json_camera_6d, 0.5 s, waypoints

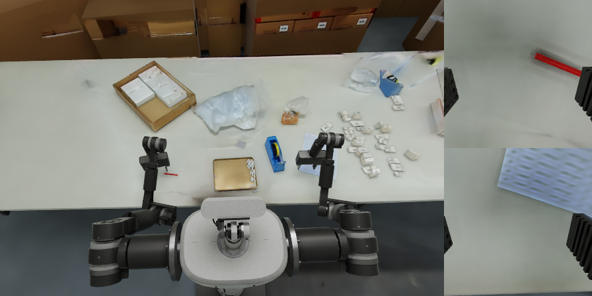R 469 104 1388, 4 52 85, 100 -2 -3, 80. L -358 127 1421, 0 55 84, 97 -20 13, 80. Camera 1320, -2 -54 -84
{"right": {"position": [0.469, 0.104, 1.388], "rotation": [-0.002, -0.851, 0.525, 0.999, -0.020, -0.030], "gripper": 0.080}, "left": {"position": [-0.358, 0.127, 1.421], "rotation": [-0.236, -0.812, 0.534, 0.972, -0.199, 0.126], "gripper": 0.080}}

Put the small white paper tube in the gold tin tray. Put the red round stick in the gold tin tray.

{"right": {"position": [0.461, 0.106, 1.388], "rotation": [-0.004, -0.850, 0.527, 0.999, -0.022, -0.027], "gripper": 0.080}, "left": {"position": [-0.325, 0.110, 1.423], "rotation": [-0.287, -0.798, 0.531, 0.958, -0.251, 0.140], "gripper": 0.080}}
